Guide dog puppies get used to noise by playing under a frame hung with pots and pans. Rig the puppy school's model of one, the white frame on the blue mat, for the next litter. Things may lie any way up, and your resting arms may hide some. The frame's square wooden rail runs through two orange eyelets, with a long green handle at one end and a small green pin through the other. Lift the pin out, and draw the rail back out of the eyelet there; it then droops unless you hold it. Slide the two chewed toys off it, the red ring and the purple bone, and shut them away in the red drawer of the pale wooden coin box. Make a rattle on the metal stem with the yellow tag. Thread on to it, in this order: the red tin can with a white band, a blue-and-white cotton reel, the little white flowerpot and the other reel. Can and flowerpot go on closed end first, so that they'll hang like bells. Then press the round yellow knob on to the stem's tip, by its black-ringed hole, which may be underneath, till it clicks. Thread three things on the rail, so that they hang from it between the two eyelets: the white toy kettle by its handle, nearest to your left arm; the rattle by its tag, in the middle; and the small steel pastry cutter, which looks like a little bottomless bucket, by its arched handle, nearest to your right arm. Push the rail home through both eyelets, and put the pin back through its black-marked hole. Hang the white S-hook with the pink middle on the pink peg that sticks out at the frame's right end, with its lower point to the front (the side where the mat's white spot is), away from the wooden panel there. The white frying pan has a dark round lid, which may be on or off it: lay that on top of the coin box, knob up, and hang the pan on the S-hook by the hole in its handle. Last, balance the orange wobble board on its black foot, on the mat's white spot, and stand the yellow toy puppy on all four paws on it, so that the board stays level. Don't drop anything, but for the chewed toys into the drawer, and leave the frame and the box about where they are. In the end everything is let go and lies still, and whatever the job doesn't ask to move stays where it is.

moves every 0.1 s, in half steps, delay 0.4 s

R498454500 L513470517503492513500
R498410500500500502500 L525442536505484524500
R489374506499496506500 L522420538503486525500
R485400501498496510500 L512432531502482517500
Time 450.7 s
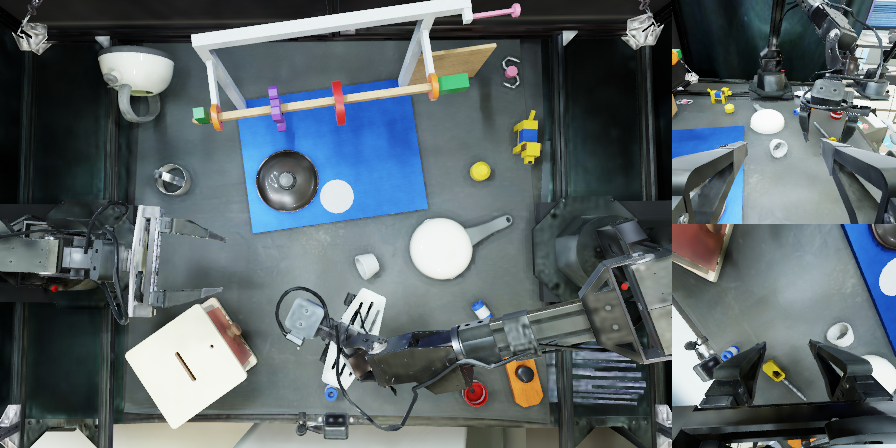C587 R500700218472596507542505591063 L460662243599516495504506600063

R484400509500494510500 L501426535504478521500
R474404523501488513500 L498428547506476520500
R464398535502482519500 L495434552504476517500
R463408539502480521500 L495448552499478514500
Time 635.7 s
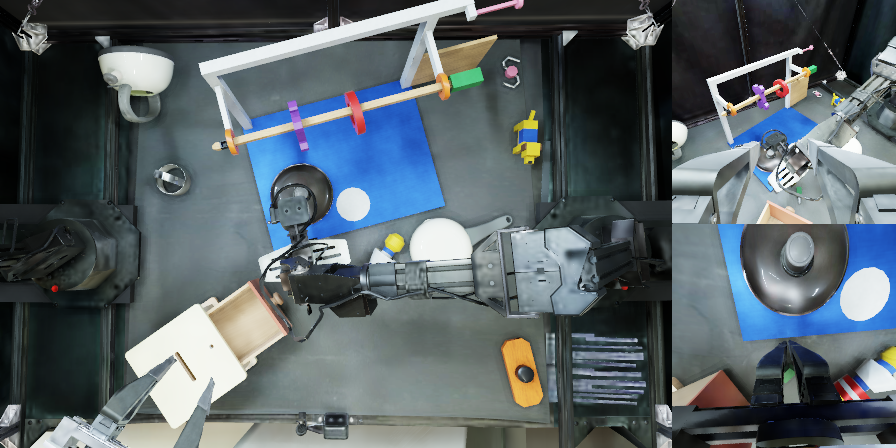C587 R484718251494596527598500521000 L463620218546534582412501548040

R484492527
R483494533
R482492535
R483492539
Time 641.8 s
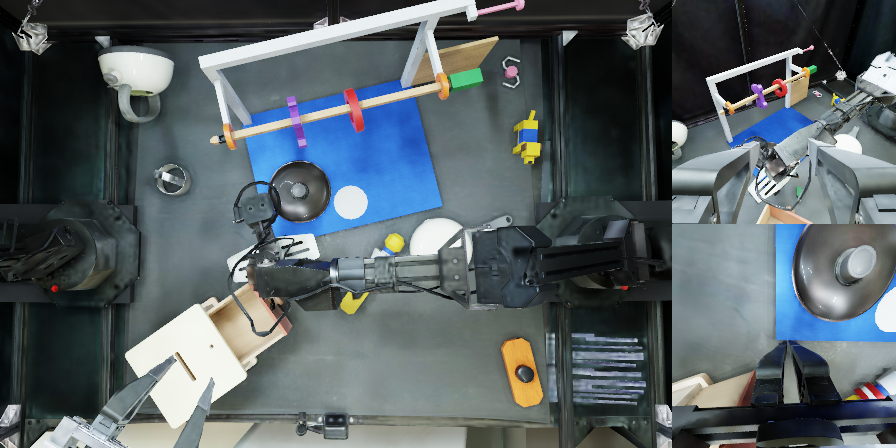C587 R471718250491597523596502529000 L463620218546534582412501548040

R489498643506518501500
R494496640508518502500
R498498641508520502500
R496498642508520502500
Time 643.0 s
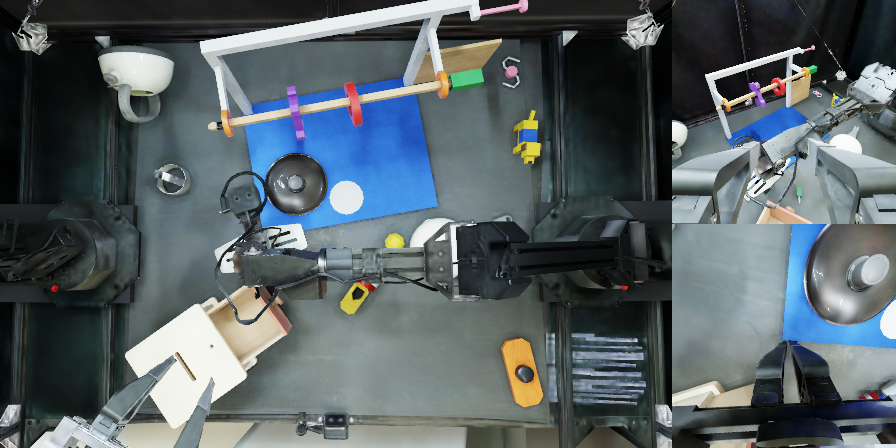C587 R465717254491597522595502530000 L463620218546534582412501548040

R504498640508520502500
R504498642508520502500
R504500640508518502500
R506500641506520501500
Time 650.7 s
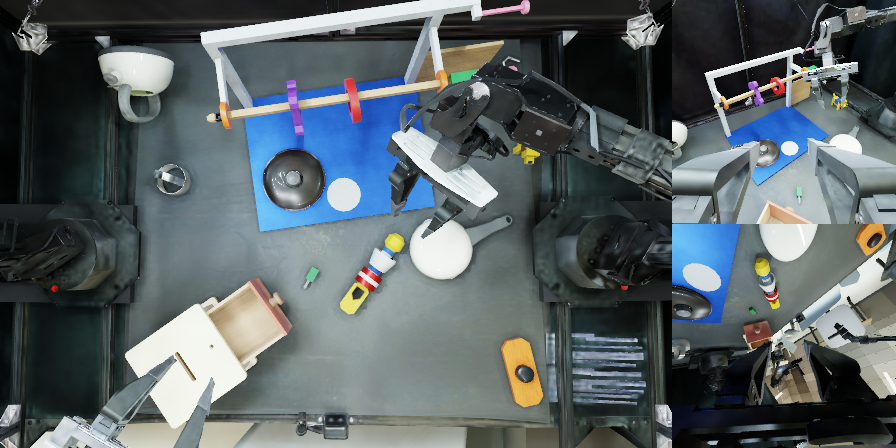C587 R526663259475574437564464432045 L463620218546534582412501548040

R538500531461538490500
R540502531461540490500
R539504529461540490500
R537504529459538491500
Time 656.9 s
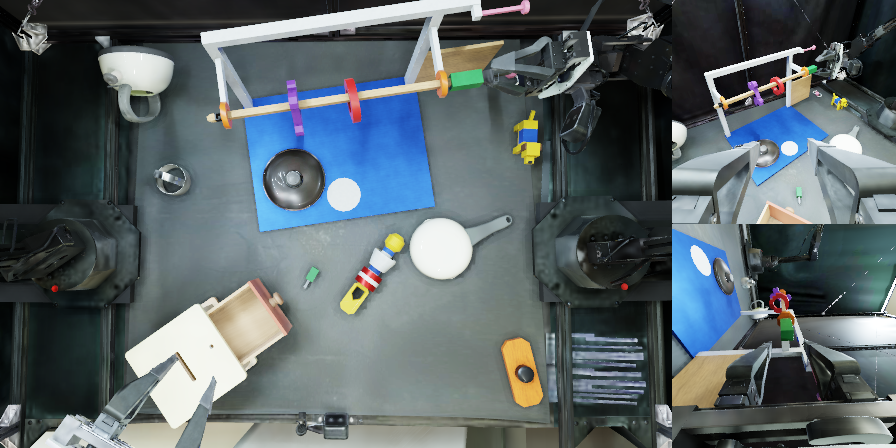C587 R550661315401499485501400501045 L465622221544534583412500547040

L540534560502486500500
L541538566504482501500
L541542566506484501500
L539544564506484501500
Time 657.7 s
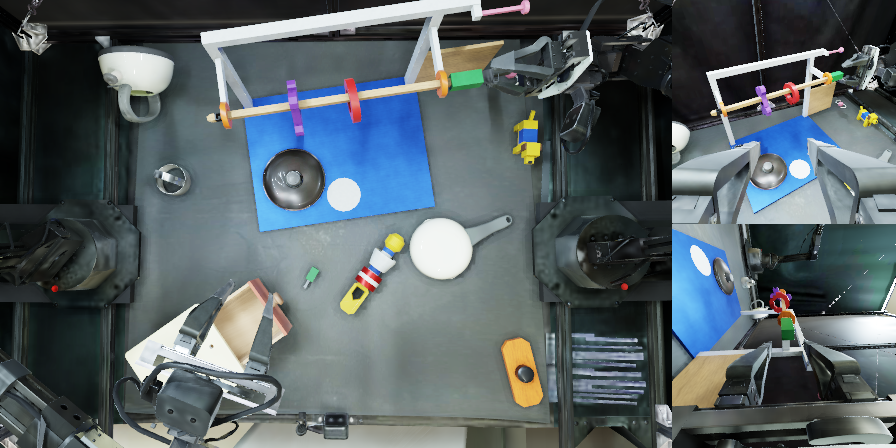C587 R550661315401498486501400501045 L477632241530532590405500532040

R461492481 L535542567504484501500
R465492484502496500500 L533540566504484499500
R470494487 L535538565504484499500
R475492491 L536536567504484499500
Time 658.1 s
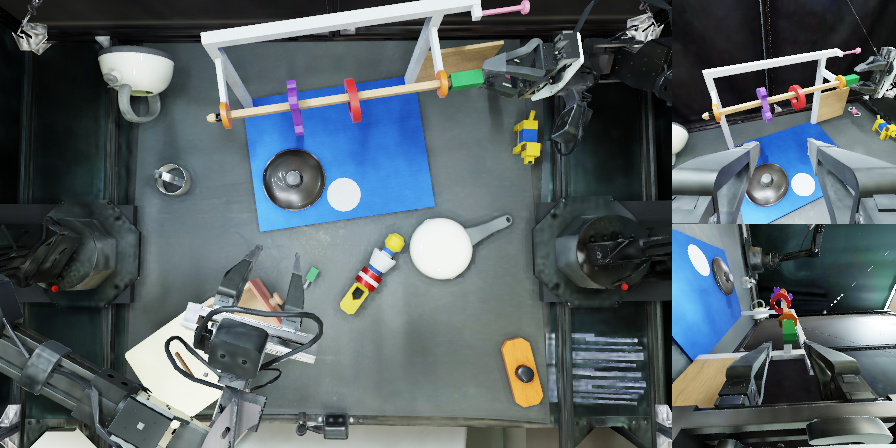C587 R546662314401499486501400502045 L483639253522530593403500523040

R481492494 L537534563505484497500
R487494495 L539530564505484497500
R491494496 L541530564505482497500
R495492497 L542530562505482497500
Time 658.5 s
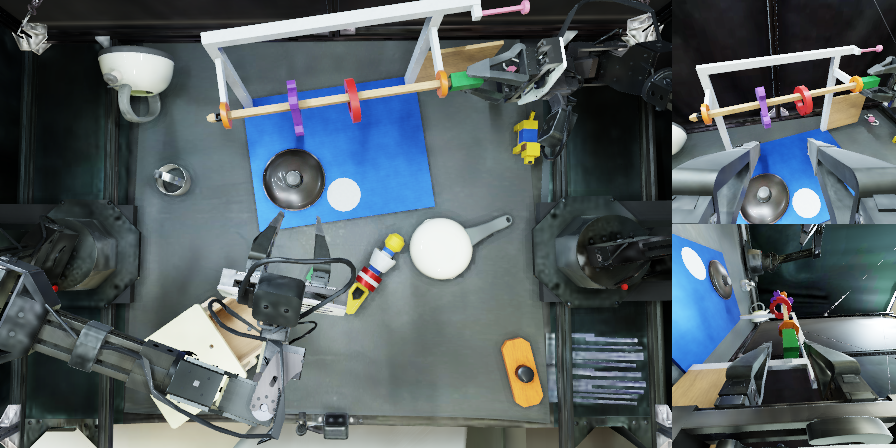C587 R541662312401499485500400503045 L489647264513528595401498514040

R495494497 L543528565507482495500
R495492497 L544526563507482495500
R495494497 L541524558507482497500
R495494495 L526512539505486497500
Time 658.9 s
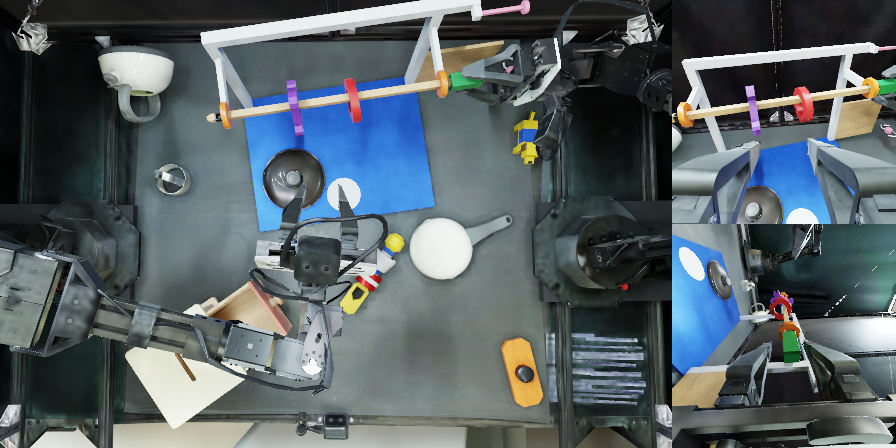C587 R540662312401499485500400503045 L496654275503525597400498504040

R495494497504498499464 L522508531505488497500
R495492497504498499464 L520506529505490497500
R495492495504498501477 L521508527505490497500
R495500495502498498490 L515504526505490497500
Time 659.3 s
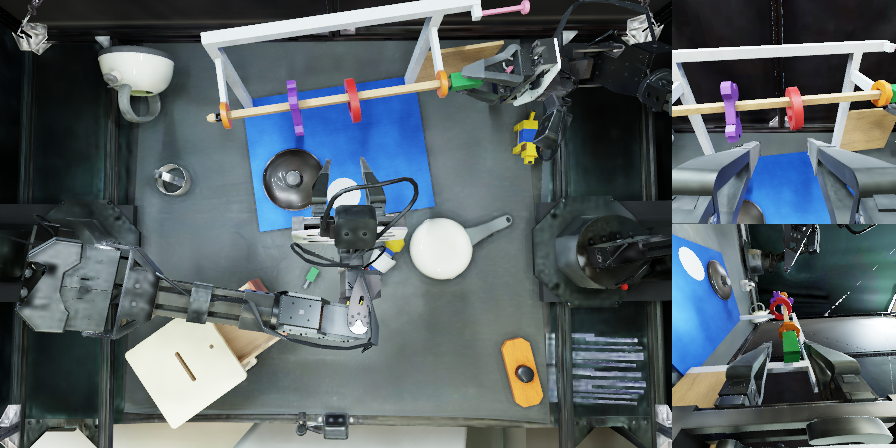C587 R540662312401499485500400503045 L502659285494522597400498494040

R495502495502498498490 L511502525505492497500
R495502495502498498490 L510500519503494497500
R495500495 L509496516503494497500
R495502495 L507496514502494498500
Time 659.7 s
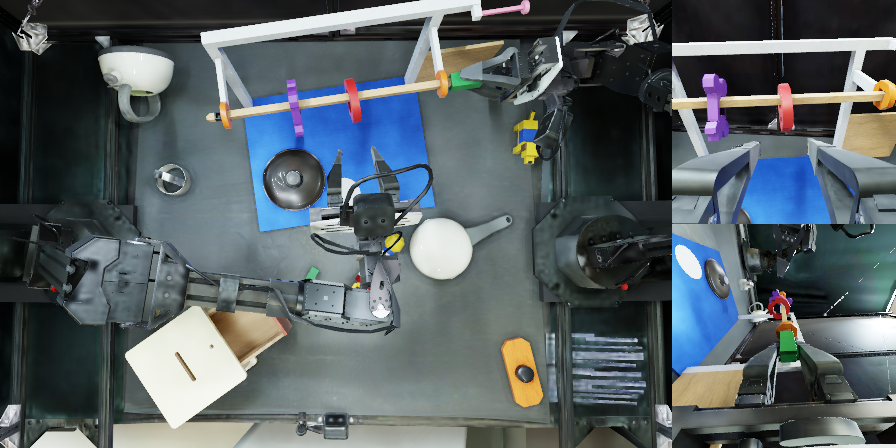C587 R540661312401499485501400502020 L506662288489520597401499489040

R495500495 L507496516503494497500
R495500495 L507496516503494497500
R495502495 L503492513
R495502495 L500488508
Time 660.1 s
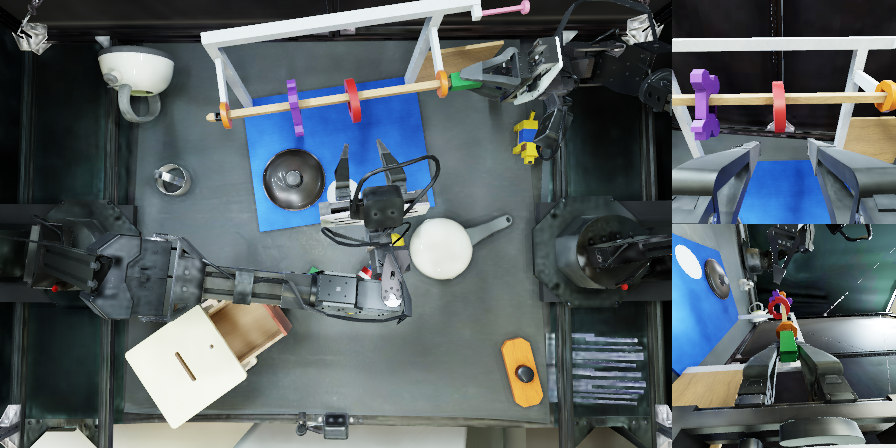C587 R540661312401499485501400502020 L508664291486518597401500486040

R495500495 L499488504
R495502495 L497488503
R495500495 L499488504
R495502495 L499488504
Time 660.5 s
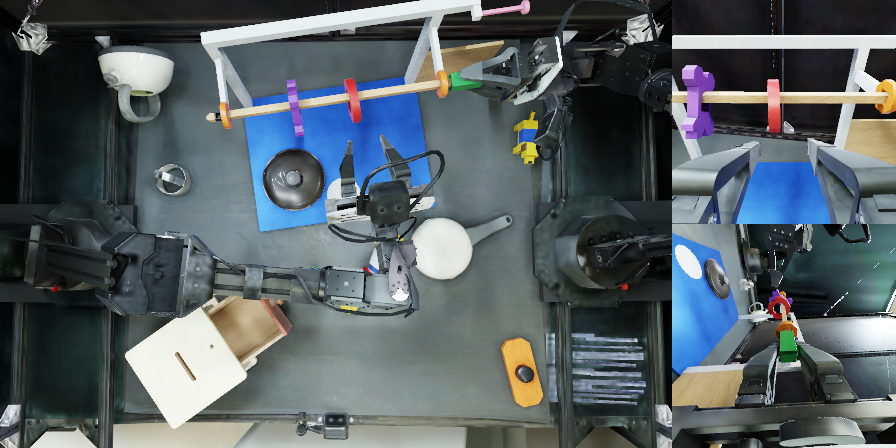C587 R540661312401499485501400502020 L509665292484517597401501484040

R495500495 L497488503
R495500497 L497488503
R495500495 L497488503
R495500495 L497488503
R495500495 L498488502
R495500495 L499488506
R495502495 L499490504
R495502495 L499492504
R495500497 L500490502
R495502495 L500492502
R495500495 L498492502
R495502495 L500492502
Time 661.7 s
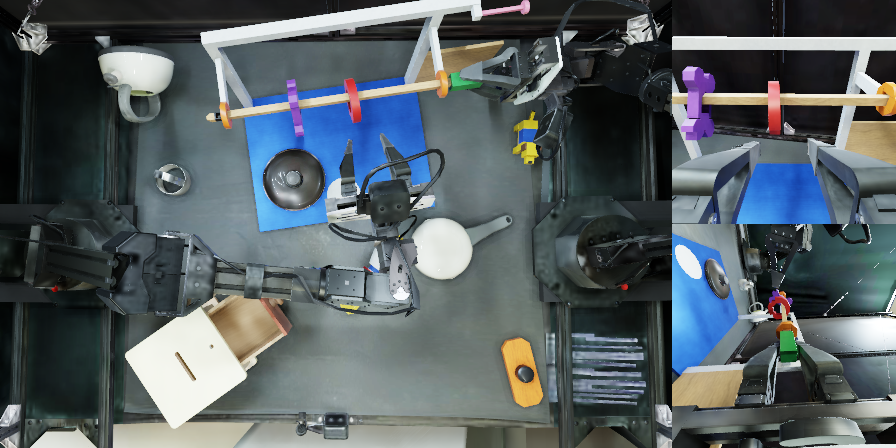C587 R540661312401499485501400502020 L509664293484517597401501483040

R495500495 L500492502
R495500495 L500492502
R495502495 L500492502
R495500495 L500492502
R495502495 L500494500
R495500495 L498494502
R495500495
R501500496 L500496500
R507500497 L500496500
R512500501 L500496500
R511498498 L498494500
R513500499 L498496500
R514498501 L500496500
R516500500
R518498500 L500496500
R514498501 L500496500
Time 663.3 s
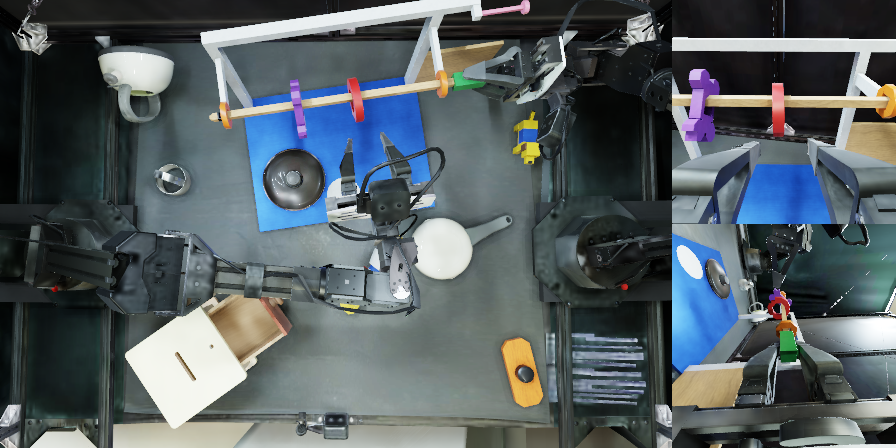C587 R542661313401499485501400502020 L509664293484517597401501483040

R514498501
R515500499 L498496500
R518500502
R518500502 L498496502
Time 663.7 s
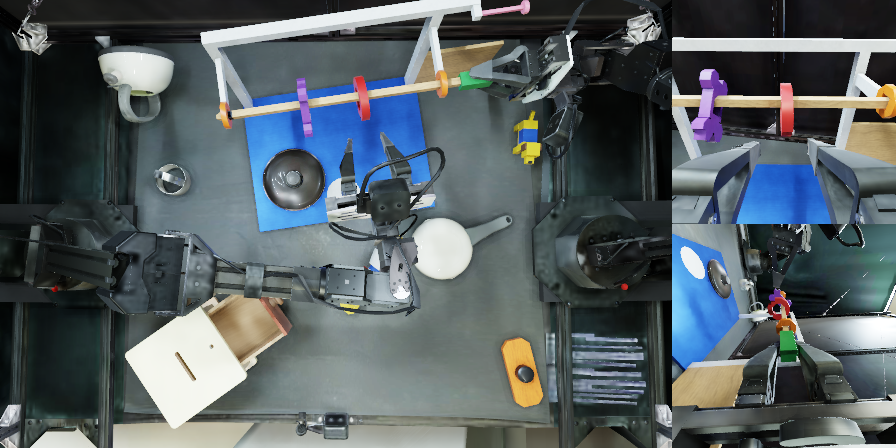C587 R544661313401499485501400502020 L509664293484517597401501483040

R518500500 L500496500
R514500501
R514500501
R516500501
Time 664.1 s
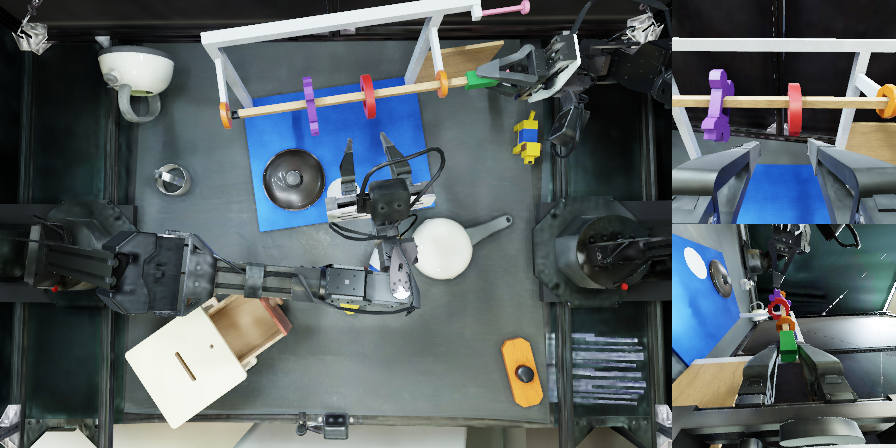C587 R547661314401498486501400502020 L509664293484517597401501483040

R518500502
R518500502
R518500502
R514500501
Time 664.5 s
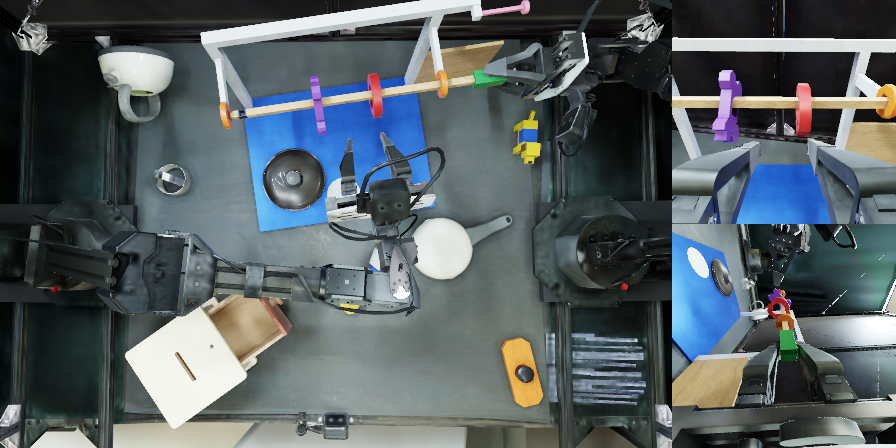C587 R549661314401499486501400502020 L509664293484517597401501483040

R514500501
R515502499
R516502500
R516502500
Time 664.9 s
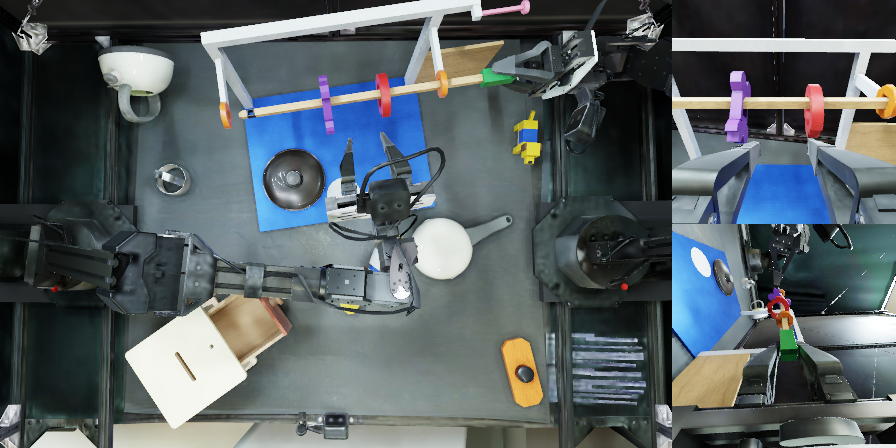C587 R552660315401498486501400502020 L509664293484517597401501483040

R516502500
R514502501
R516502500
R516504501
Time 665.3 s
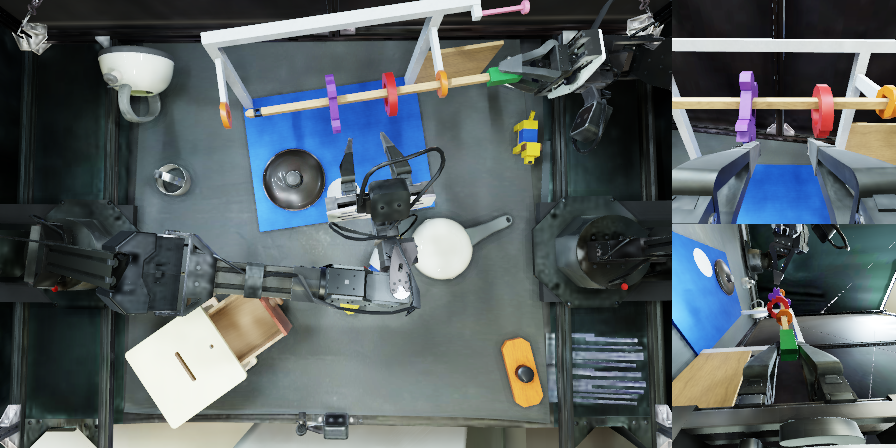C587 R555661315401498486502400502020 L509664293484517597401501483040

R518504500
R518502500
R518502500
R516502501
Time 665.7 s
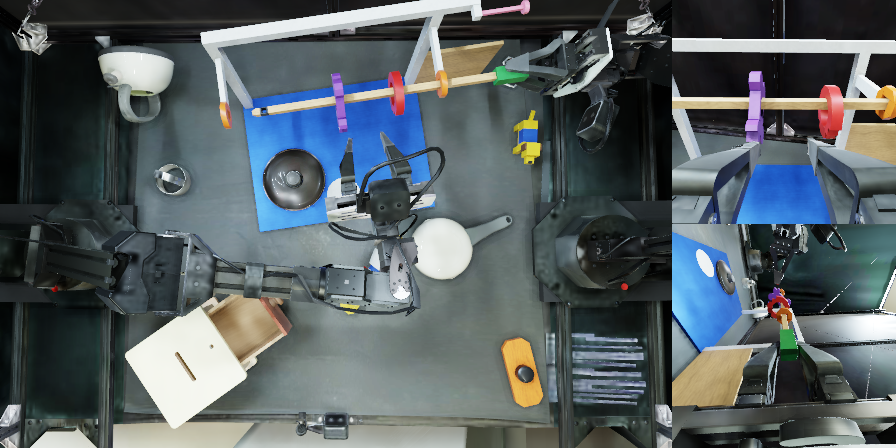C587 R557661316401498486502400502020 L509664293484517597401501483040

R516502501
R516502501
R518502502
R520502500
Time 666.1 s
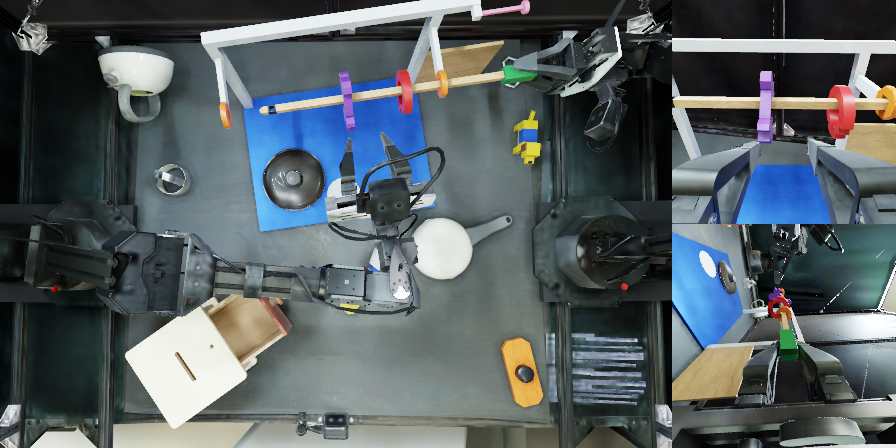C587 R560661316401498486502400502020 L509664293484517597401501483040

R520502500
R516502500
R508502500
R504502499
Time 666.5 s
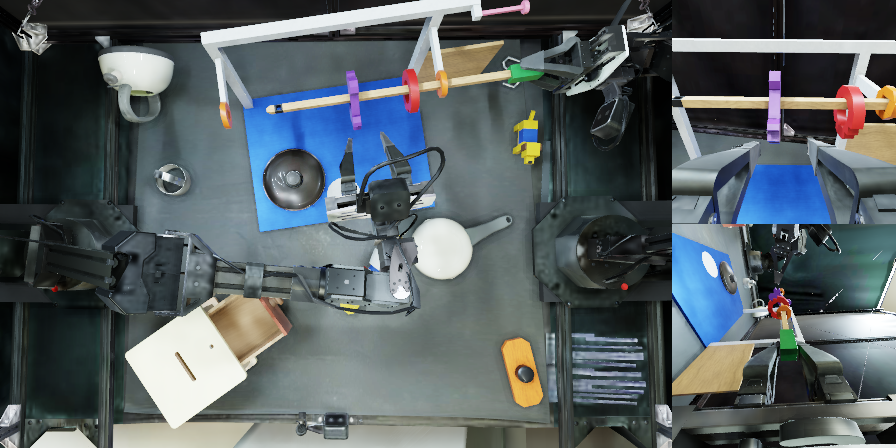C587 R563661317401498485502400502020 L509664293484517597401501483040

hold
hold
L496504518500502502500
L492508537
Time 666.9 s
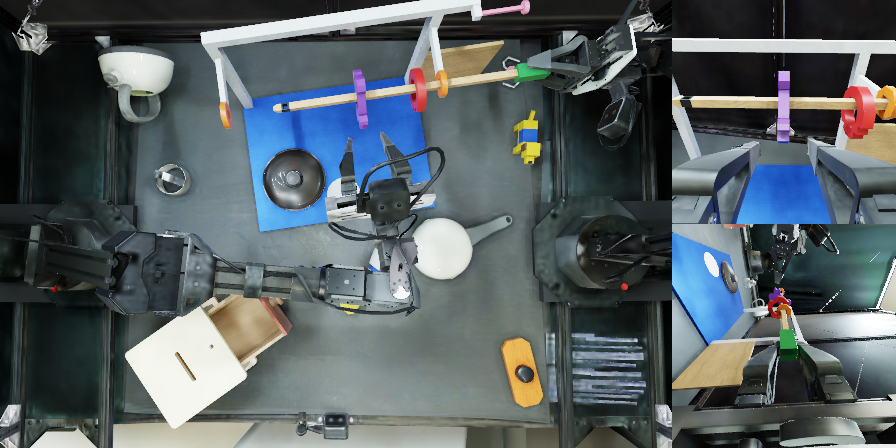C587 R564661317401498486502400502020 L509664293484517597401501483040

L489514551499500504500
L488520557501500506500
L491516541
L494514529
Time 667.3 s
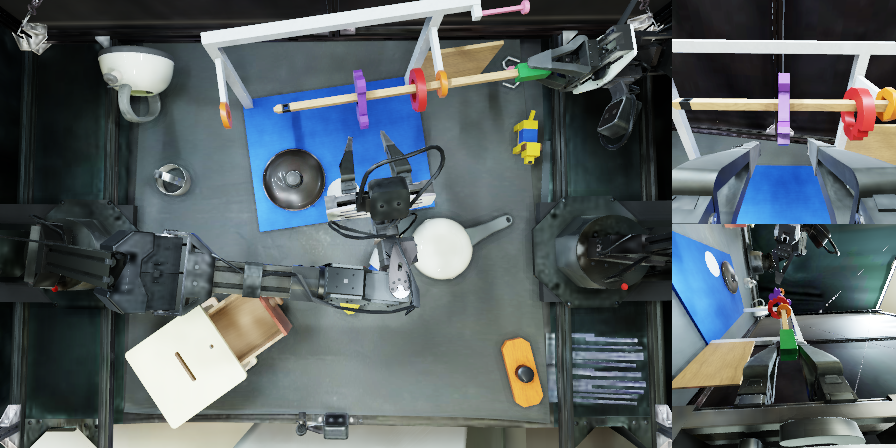C587 R564661317401498485502400501020 L509663295485518597401502485040

L497510512
L500510502
L498508498
L498508498
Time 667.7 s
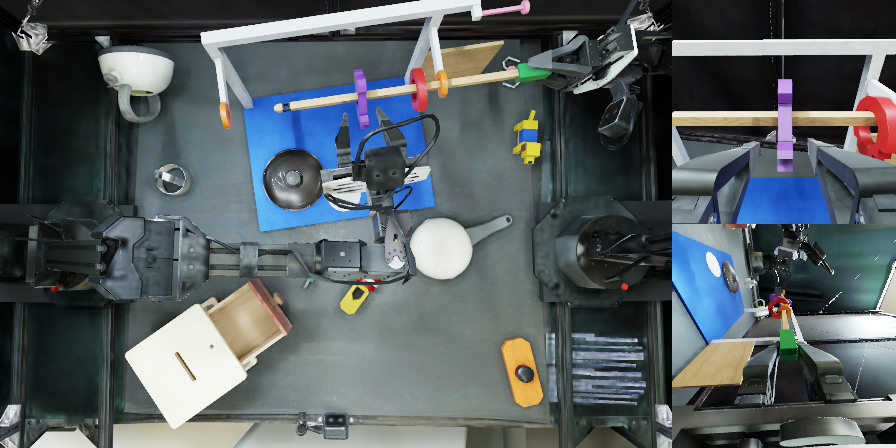C587 R565661317401499485501400501020 L507665303484517597401500484040

L498508498500500502460
L500508498500500502460
L500508498500500502474
L498508498500500502489
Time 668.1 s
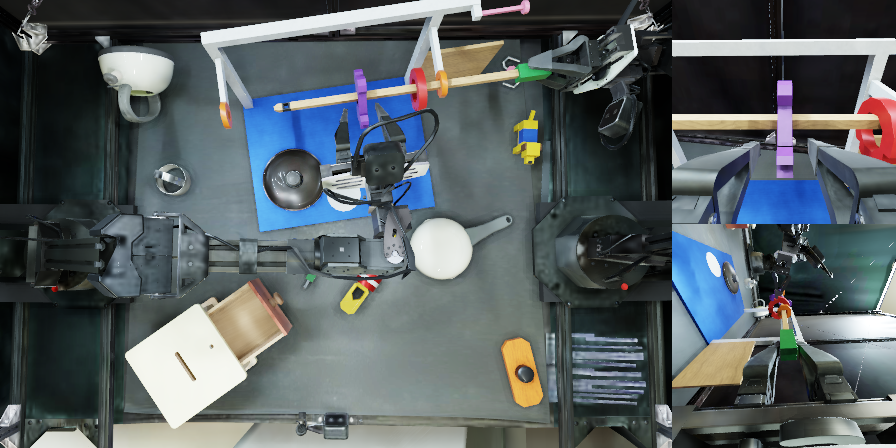C587 R565661317401499485501400501020 L507665304484517597401500484040

L498508498500500502489
L498508498500500502489
L480506489
L459500483
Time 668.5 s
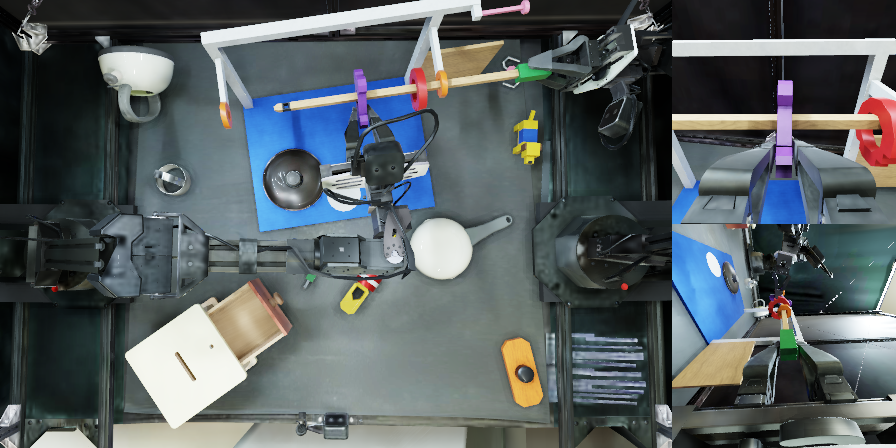C587 R565661317401499485501400501020 L507665304484517597401500484012

L437502480
L426508476
L442512477
L439514479499504506490
L431516477501502506490
L443516479
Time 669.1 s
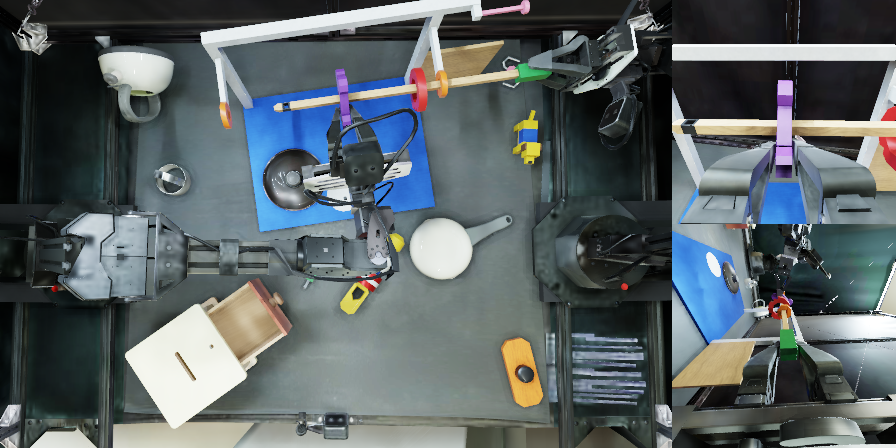C587 R565661317401499485501400501020 L497663303483517597401501483012

L439516479499502506490
L429516476
L441516479
L440516475501502506490
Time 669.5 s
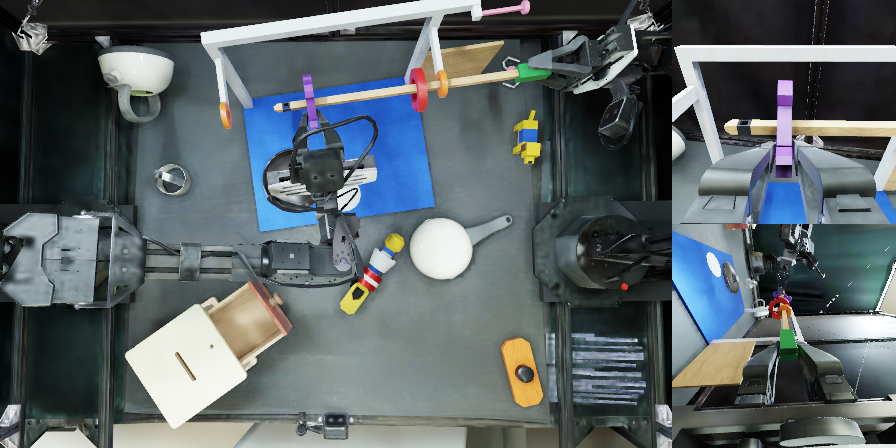C587 R565661317401499485501400501020 L486663301483517597401501483012

L431516471501502506490
L442516473501502506490
L471518453501500506490
L495522431502500509490
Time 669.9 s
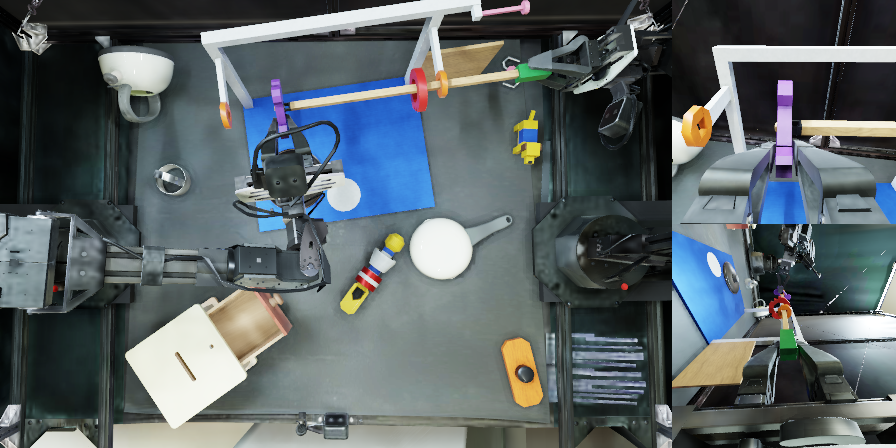C587 R565661317401499485501400501020 L476663298483518597401501483012

L504524423502502509490
L506530424490504498490
L506534428478504487490
L497542430471502481490
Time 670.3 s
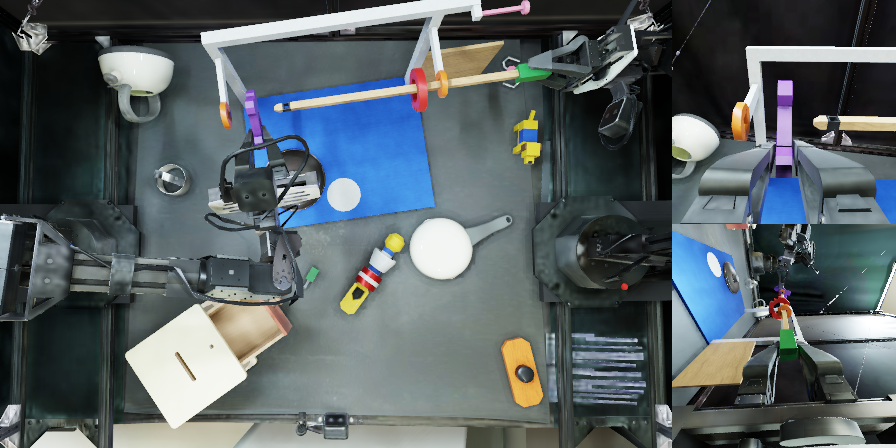C587 R565661317401499485501400501020 L469662292483518597401501483012

L493544431468504479490
L491546430466502478490
L487546430463502480490
L483546427463502482490
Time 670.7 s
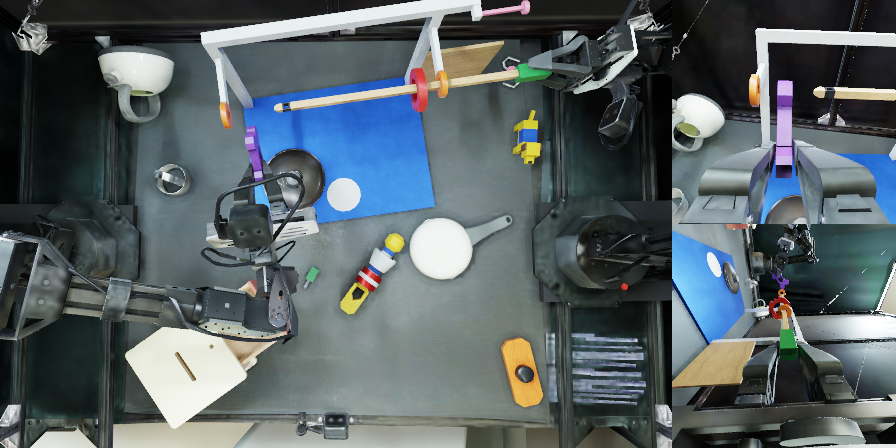C587 R565661317401499485501400501020 L469665279487528595401507484012

L482546424463500482490
L482544424465500482490
L482540422465500484490
L483538420465498484490
